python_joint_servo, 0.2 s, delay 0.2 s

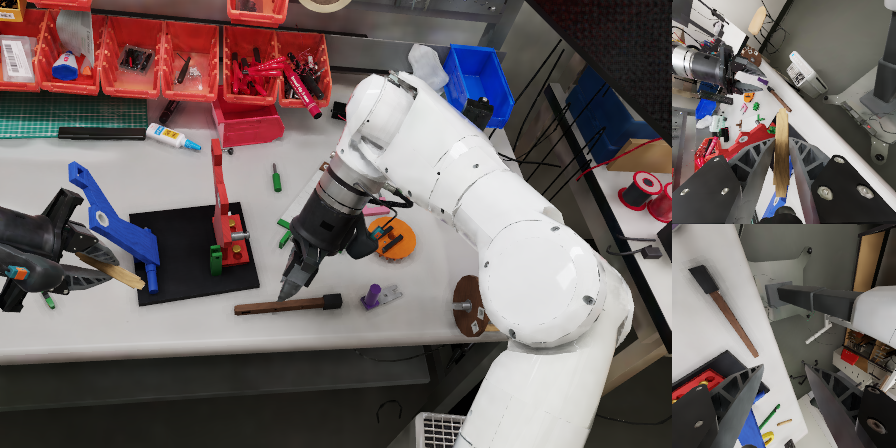R joints 38 -72 -55 -67 -101 -30 -87, 409 -62 140, -37 34 -86, -89 11 43, 48. L joints 76 34 -81 -119 -48 -29 -47, 362 160 219, 26 -65 -71, -67 41 -62, 15. Camera -15 -8 858, 60 -15 -79, 0 -98 18
right.servo_j([0.658, -1.254, -0.962, -1.164, -1.766, -0.521, -1.519])
right.gripper.move(0.048)
left.servo_j([1.329, 0.590, -1.414, -2.082, -0.839, -0.512, -0.813])
left.gripper.move(0.015)

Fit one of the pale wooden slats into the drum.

right.servo_j([0.699, -1.312, -1.094, -1.159, -1.815, -0.396, -1.523])
right.gripper.move(0.054)
left.gripper.move(0.000)
